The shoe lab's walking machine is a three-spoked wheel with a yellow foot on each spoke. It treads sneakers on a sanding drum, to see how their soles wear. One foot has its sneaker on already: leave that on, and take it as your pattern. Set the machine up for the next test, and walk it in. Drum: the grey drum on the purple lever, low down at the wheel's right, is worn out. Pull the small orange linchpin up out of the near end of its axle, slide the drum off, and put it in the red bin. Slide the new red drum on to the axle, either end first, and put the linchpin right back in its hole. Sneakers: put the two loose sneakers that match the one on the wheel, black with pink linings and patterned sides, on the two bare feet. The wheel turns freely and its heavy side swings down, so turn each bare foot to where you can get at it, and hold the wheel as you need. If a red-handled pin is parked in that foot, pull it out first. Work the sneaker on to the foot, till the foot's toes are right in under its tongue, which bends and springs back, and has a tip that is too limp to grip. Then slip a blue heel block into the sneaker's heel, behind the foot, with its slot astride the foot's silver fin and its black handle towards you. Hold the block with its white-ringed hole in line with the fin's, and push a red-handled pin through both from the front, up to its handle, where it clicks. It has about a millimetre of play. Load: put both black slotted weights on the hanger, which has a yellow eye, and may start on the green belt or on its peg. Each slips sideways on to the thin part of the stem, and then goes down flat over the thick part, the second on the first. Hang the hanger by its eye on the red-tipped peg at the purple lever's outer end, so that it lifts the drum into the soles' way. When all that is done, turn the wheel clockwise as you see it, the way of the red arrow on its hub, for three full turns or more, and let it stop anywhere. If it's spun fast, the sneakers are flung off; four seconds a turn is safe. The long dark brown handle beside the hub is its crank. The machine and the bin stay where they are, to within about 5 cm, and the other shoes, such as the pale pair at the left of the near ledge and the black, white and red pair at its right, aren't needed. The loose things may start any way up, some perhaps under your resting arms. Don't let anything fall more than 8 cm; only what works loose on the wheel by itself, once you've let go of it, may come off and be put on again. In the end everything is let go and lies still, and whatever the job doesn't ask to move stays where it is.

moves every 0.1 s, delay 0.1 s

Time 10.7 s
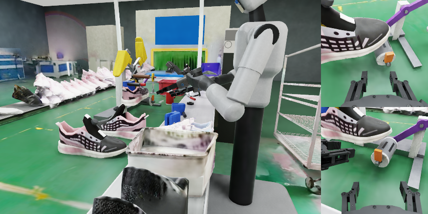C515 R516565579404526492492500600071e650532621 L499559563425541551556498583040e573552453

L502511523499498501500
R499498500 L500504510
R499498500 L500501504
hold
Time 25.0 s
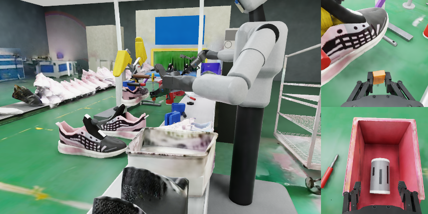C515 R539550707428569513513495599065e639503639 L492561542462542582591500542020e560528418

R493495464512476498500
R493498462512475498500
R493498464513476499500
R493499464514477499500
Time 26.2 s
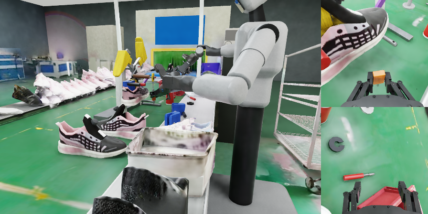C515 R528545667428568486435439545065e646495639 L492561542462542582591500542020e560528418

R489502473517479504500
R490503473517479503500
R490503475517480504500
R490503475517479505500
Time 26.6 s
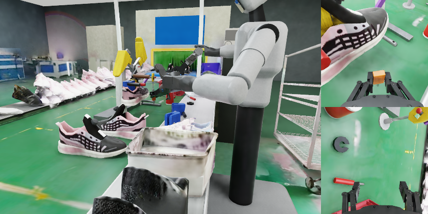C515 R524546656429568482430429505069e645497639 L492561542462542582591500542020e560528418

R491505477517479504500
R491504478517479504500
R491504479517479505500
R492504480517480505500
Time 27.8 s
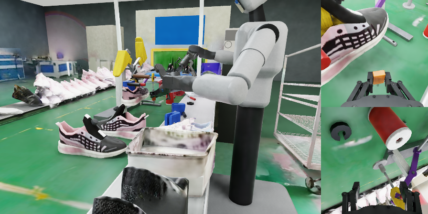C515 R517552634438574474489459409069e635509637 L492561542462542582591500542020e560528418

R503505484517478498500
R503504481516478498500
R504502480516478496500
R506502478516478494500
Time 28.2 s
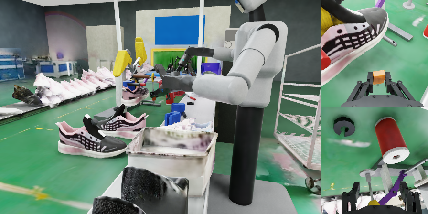C515 R518554628448582475519483403069e631504639 L492561542462542582591500542020e560528418

R505500479513480494500
R505500482511483494500e485481503
R504500487508488496500e489482503
R503500491506491497500
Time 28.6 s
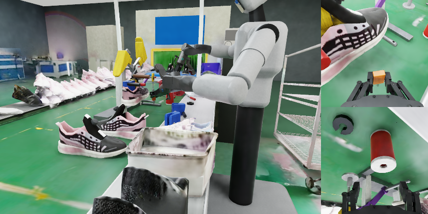C515 R521554621461590479543498410069e625499640 L492561542462542582591500542020e560528418

R502501496503496498500
R500501497
R501502499
R501501498
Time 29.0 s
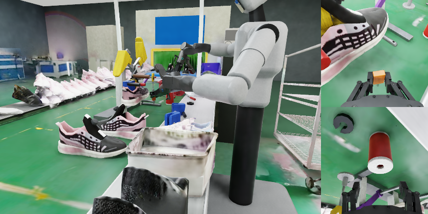C515 R521554620464591481548500412069e623496640 L492561542462542582591500542020e560528418

R500501498
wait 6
R498508498
R496515497
R494523495
R493526494499499500500e492500499
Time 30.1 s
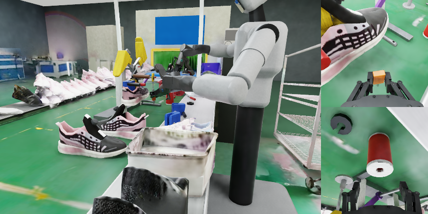C515 R520558619464591481548501412069e622498640 L492561542462542582591500542020e560528418

R494527494e492498499
R495525499
R496519498
R498516497
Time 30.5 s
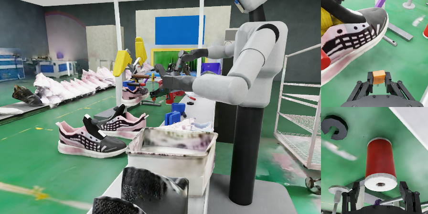C515 R517568617464591480549500413069e619498639 L492561542462542582591500542020e560528418

R499509498500500500460
R500504499500500500460e498495501
R501501500500500500460e499494501
R502501500500500499460
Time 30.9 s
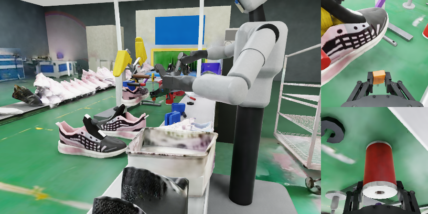C515 R516571616464591480549500413056e618499639 L492561542462542582591500542020e560528418

R501501501500500499460
R501501501500500500460
hold
hold
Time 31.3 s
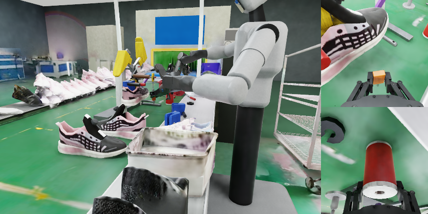C515 R516571616464591480549500413056e618498639 L492561542462542582591500542020e560528418

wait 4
R501490500
R501480500
R498471494496504500490
R496468488492507500490
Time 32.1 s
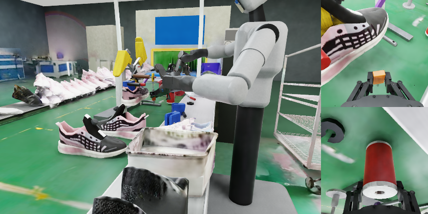C515 R518567616465592479547498412056e619497639 L492561542462542582591500542020e560528418

R496476479485512500490
R496485474481518499490e505504500
R498493477480520499490e509504500
R498495483481521500490
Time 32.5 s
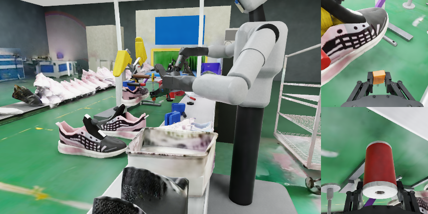C515 R517559607461586466528476407056e620498639 L492561542462542582591500542020e560528418

R498497489482521500490
R497497490482521501490
R497498493482521501490
R499499494482521501490
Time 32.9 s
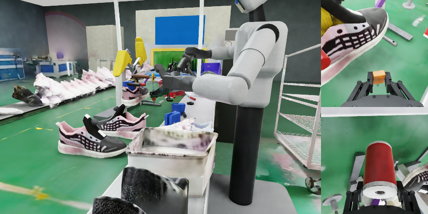C515 R516558601449575458498450413056e627500640 L492561542462542582591500542020e560528418

R500499496482521501490
R501500496482521500490
R502501497481520500490
R503501497481519500490
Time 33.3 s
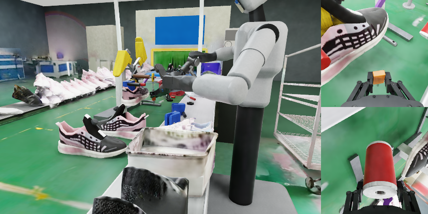C515 R515558600435563457473428436056e635498640 L492561542462542582591500542020e560528418

R503502498480520500490
R504502497480519500490
R506503497479518499490
R505503497479518500490
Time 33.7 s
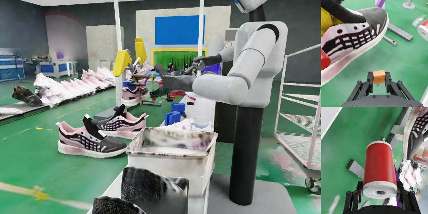C515 R516558600423550461459414470056e641496640 L492561542462542582591500542020e560528418

R505503497479518500490
R507504496479518499490
R506504496479518499490
R507504494478517499490
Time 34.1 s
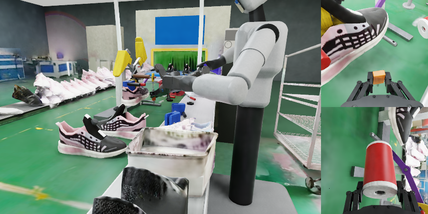C515 R518559600413540470455411511056e644495640 L492561542462542582591500542020e560528418

R507504493478517499490
R507505493478517499490
R506505490478517500490
R506506487478517500490
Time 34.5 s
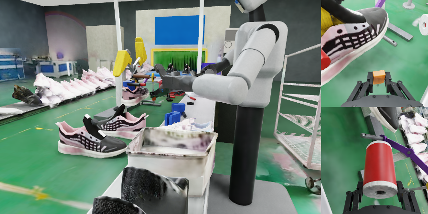C515 R521561599407534483462422551056e644497639 L492561542462542582591500542020e560528418

R505507484477517499490
R504507482477517499490
R503507480478517500490e498532491
R503508478478517500490e499537488
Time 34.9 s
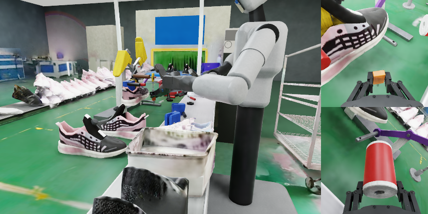C515 R523565594405532497479445581056e642505637 L492561542462542582591500542020e560528418

R500509475478518500490
R496510470479519500490
R492512462479520501490
R489514458480521501490
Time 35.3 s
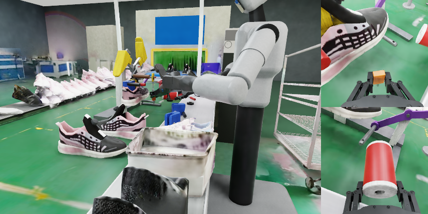C515 R523570583407535514504473596056e639524629 L492561542462542582591500542020e560528418

R489515461483518501490
R490514465486515501490e493549441
R493510476490512500490e501536449
R496508485492509500490
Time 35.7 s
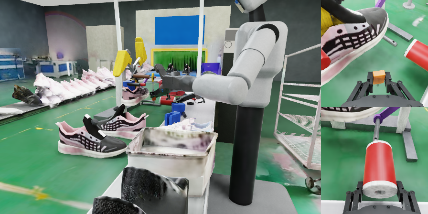C515 R520576568412539528528495596056e634545609 L492561542462542582591500542020e560528418

R496502495497505501490
R498499499
R498497501
R498497501
